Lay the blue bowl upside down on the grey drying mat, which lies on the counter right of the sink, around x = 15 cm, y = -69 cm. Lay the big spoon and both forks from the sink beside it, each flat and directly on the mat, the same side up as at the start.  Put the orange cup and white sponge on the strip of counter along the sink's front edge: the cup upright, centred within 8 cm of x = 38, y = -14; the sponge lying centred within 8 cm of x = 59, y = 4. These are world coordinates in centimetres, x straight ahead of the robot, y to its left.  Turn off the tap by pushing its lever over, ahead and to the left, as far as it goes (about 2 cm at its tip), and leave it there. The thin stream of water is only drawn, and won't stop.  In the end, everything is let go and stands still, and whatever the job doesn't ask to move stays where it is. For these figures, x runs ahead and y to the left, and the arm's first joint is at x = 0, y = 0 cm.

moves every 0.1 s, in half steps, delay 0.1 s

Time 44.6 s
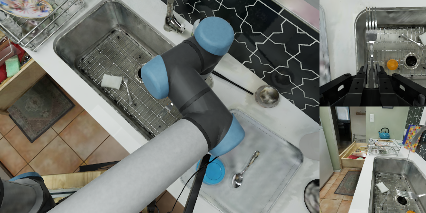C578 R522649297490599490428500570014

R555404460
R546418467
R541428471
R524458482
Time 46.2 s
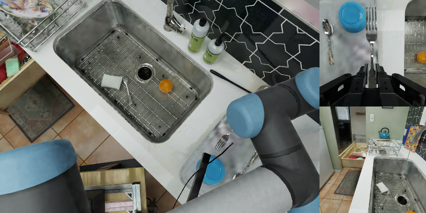C578 R569653270491599490428500569014

R681692304
R619662324
R573616372
R558596395
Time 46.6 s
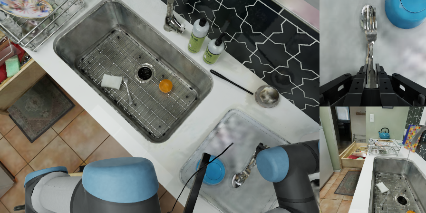C578 R598685236491599491427500569014

R512526474
R500504500
R500504500
R500504500
R500504500
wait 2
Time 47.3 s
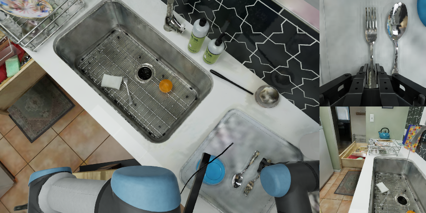C578 R603693228490599491427500569014

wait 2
R500506500
R500512500
R500512500498500501515
R498508501498500501515
R498504501500500500515
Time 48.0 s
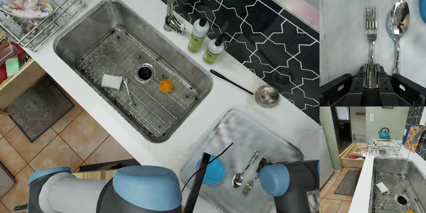C578 R603695227490599490428500569018

R498502501500500500506
R499480506
R499456508
R492430525502494499508
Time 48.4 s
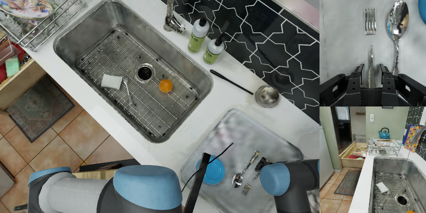C578 R603693228489599490428499569029

R485414538500490497508
R472408557500486497507
R464412566500484500500
R456416575502480499500
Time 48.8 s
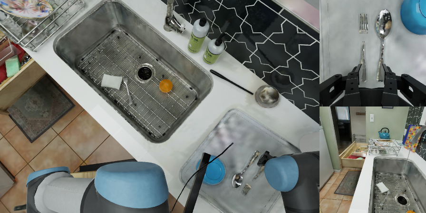C578 R599680235490599489423500564037

R454416577502480499500
R450414580500478497500
R447412583500478500500
R447412583502478499500
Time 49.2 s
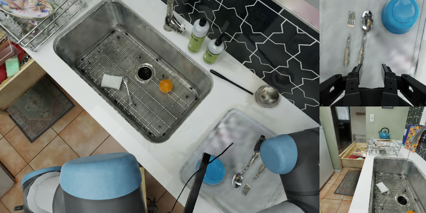C578 R591666249492599488416500554037

R448416579502480499500
R452418576500480497500
R453418578500478497500
R453416578502478499500
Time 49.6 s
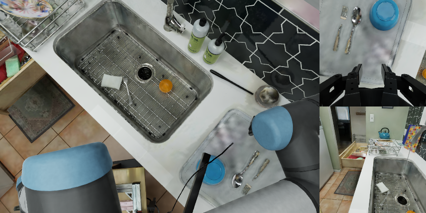C578 R581652263493599487409500542037

R452416576502480499500
R452416576500480500500
R450418578502480499500
R458430566502482499500
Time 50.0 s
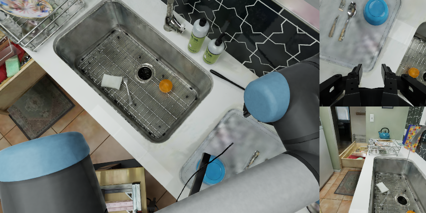C578 R573638277495599486405499530037

R465444552502486499500
R482466528502492499500
R492482512
R498494501
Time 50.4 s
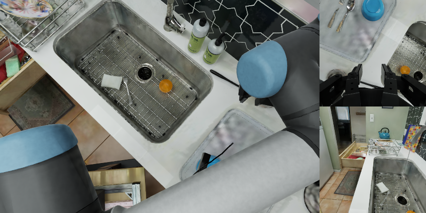C578 R567630285496599486403499522037

R500494500
R500494500
R500496500
hold
hold
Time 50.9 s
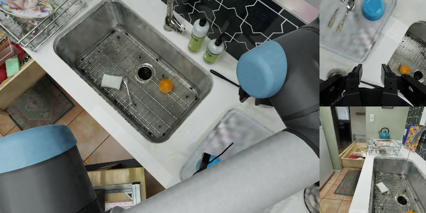C578 R567629286497599487402500522037

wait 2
R495510509
R482540538500496500500
R460584580500490500500
R432632621498482501500
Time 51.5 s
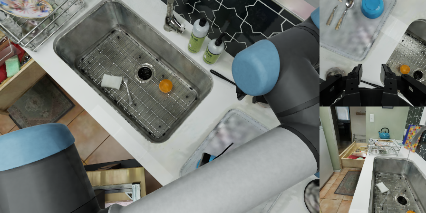C578 R565633290497599487402500521037

R398670649498478501500
R361700661498474501500
R399638604498484501500
R377648599498482501500
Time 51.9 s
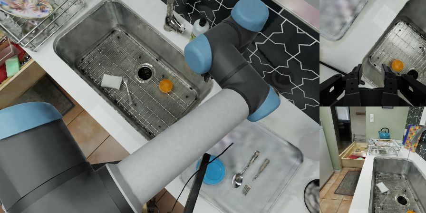C578 R547662315499599487400500507037

R338674605498478501500
R355652588498480501500
R343646570498480501500
R311662557500478500500
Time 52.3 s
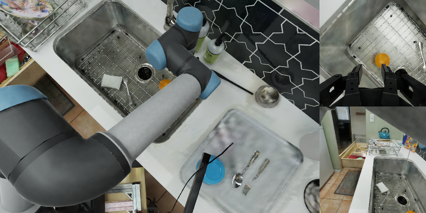C578 R522687332501599486400500495037

R335640548498480501500
R337626526498482501500
R324628513498480501500
R275658501500476500500
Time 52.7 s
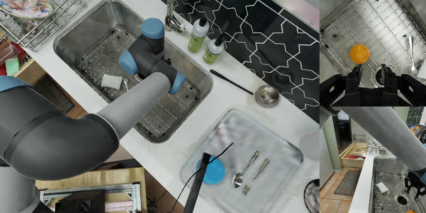C578 R492711339502599487402500483037

R314626485500480500500
R359594477497486500500
R412558482497490500500
R460530489
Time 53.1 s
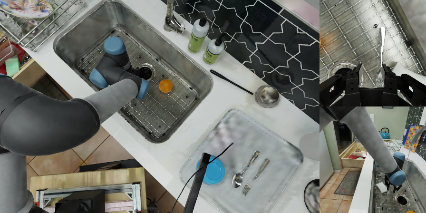C578 R460732338504599487404501471037

R488514495
R496510495
R496508495
R496508495
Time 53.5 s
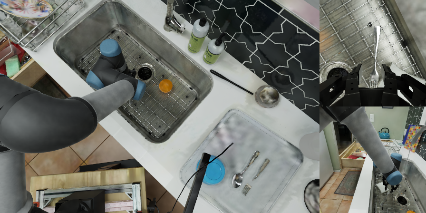C578 R457734337505599487405501470037

R497506497
R499504498
hold
hold
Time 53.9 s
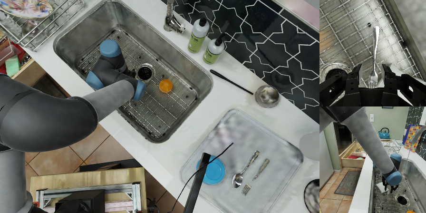C578 R457735337505599487405500470037

hold
R499534496500504500500
R495594488500510500500
R493618482500512500500
R495576488500506500500
R500522497
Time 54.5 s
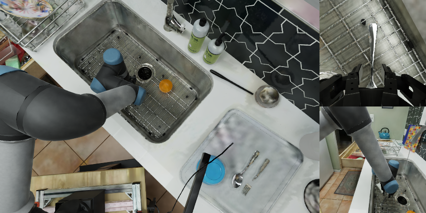C578 R456749334504599486403500474037

hold
hold
hold
R502498499501500502464
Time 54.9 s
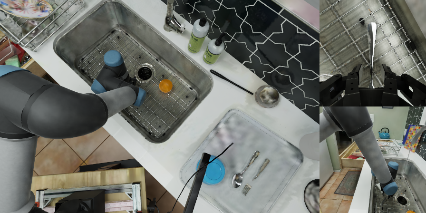C578 R456751334504599486403500474037

R502498499501500502464
R502498499500500500466
R501496502500500500481
R501496502500500500490
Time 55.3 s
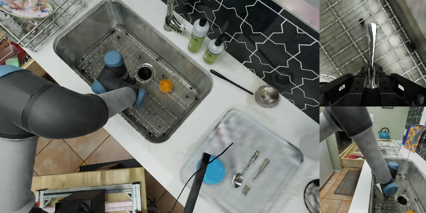C578 R456751334504599486403500474010

R501498502500500500490
R503476503500502500490
R504454505
R516424500500504500490
